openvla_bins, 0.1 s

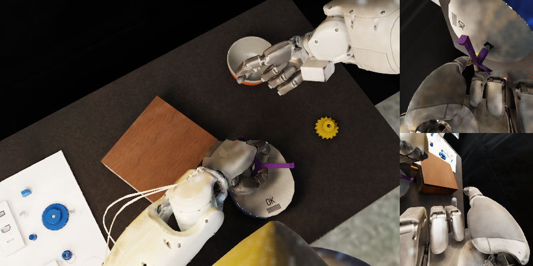R 84 -115 825, -90 44 5, -16 -22 -96, 32, tips -45 -73 196, -41 -114 199, -22 -78 99, -2 -81 93, 16 -87 81. L 143 71 858, 64 23 73, -1 -95 31, 7, tips -39 87 186, -38 106 191, -20 79 100, 0 81 94, 18 85 83. Camera 955, 0 -30 -95

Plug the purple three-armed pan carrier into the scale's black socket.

128 128 128 128 128 128 94 128 128 128 128 128 128 128 128 128 128 128 128 128 128 128 128 128 129 128 128 128 0 128 128 128 128 128 128 128 128 128 128 128 128 128 128 128
